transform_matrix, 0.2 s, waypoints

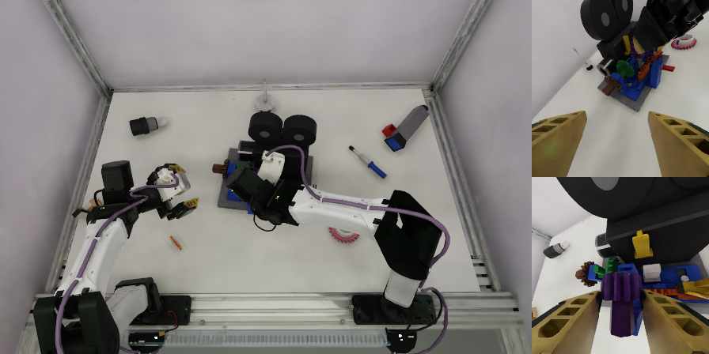R 302 34 141, 74 15 -65, -13 -92 -36, 46. L 275 210 160, 54 -69 -48, -84 -44 -31, 76. Camera -159 -4 966, 49 2 -87, 0 -100 -2
right matrix: 0.658 -0.132 0.741 0.302 -0.353 -0.924 0.149 0.034 0.665 -0.359 -0.655 0.141; gripper: 0.046
left matrix: -0.004 -0.840 0.543 0.275 -0.569 -0.444 -0.692 0.210 0.823 -0.312 -0.476 0.160; gripper: 0.076

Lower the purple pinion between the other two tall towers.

right matrix: 0.661 -0.130 0.739 0.301 -0.346 -0.927 0.147 0.034 0.666 -0.353 -0.658 0.139; gripper: 0.000
left matrix: -0.168 -0.808 0.564 0.279 -0.562 -0.392 -0.729 0.201 0.810 -0.439 -0.389 0.178
